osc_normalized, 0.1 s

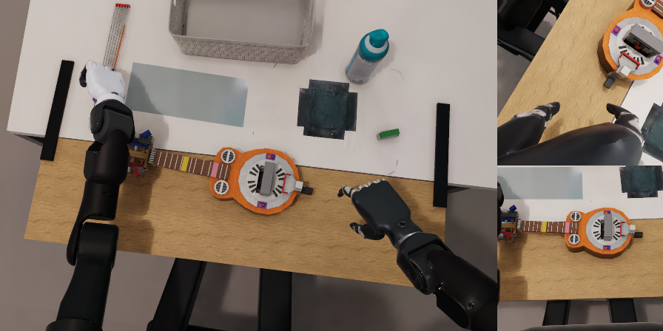R 413 -221 151, -10 34 -93, 86 51 9, 57, tips -17 85 170, -16 161 178, -33 104 137, -39 104 115, -53 104 115. L 616 354 70, -13 32 -94, 99 0 -13, 29, tips 42 107 148, 41 163 146, 50 116 106, 63 116 91, 86 113 82. Camera 297 -33 1038, 20 3 -98, 14 -99 0

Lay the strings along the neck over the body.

[0.000, 0.000, 0.000, 0.000, 0.000, 0.000, -0.83, 0.000, 0.000, 0.000, 0.000, 0.000, 0.000, 0.000, 0.000, 0.000, 0.000, 0.000, 0.000, 0.000, 0.000, 0.000, -0.002, -0.008, -0.011, 0.026, -0.004, -0.008, -0.10, 0.000, 0.000, 0.000, 0.000, 0.000, 0.000, 0.000, 0.000, 0.000, 0.000, 0.000, 0.000, 0.000, 0.000, 0.000]
